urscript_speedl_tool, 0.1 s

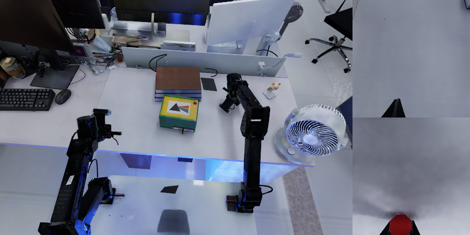R 374 917 685, 36 88 32, -66 0 75, 16. L -291 776 416, 4 71 70, 100 1 -6, 0. Camera 932, 2 85 52, 100 -2 0

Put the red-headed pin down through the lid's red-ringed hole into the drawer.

speedl(in_tool([-0.022, 0.006, -0.160, -0.16, 0.22, 0.13]), a=5) # right
rq_move(255) # right
speedl(in_tool([0.000, 0.000, 0.000, 0.00, 0.00, 0.00]), a=5) # left
rq_move(255) # left
